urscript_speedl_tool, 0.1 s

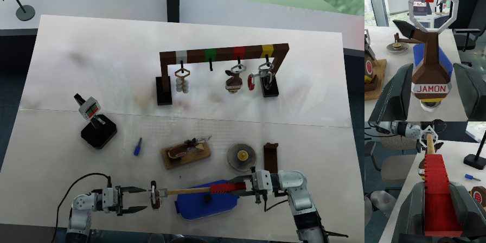R 139 922 168, -98 19 -8, -8 -3 100, 22. L -107 996 148, 100 1 9, 9 1 -100, 43. Camera 1132, 1 93 37, 100 -1 0

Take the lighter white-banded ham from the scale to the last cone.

speedl(in_tool([0.000, 0.000, 0.000, 0.00, 0.00, 0.00]), a=5) # right
rq_move(255) # right
speedl(in_tool([-0.002, 0.002, -0.024, 0.00, 0.00, 0.00]), a=5) # left
rq_move(123) # left
